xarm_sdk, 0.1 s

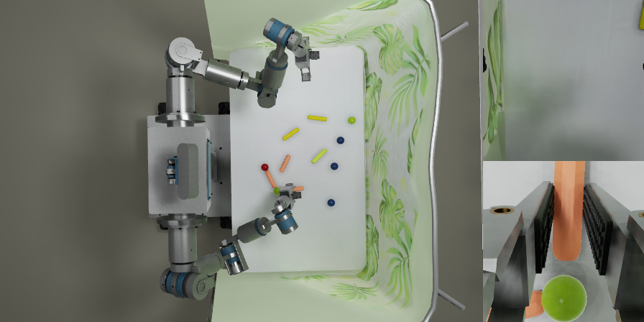R 435 -104 38, 28 12 -95, 12 -99 -9, 18. L 458 385 333, 28 2 -96, 2 -100 -2, 92. Camera 163 26 1991, 2 0 -100, 100 -2 2
right.set_servo_cartesian([435.5, -103.9, 38.0, -174.6, -17.0, 5.4])
right.set_gripper_position(166)
left.set_servo_cartesian([458.3, 384.6, 333.4, -179.1, -16.5, 0.9])
left.set_gripper_position(841)

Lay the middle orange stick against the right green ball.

right.set_servo_cartesian([435.0, -103.8, 33.7, -174.5, -17.0, 5.1])
right.set_gripper_position(103)
left.set_servo_cartesian([458.4, 384.7, 333.5, -179.0, -16.5, 0.8])
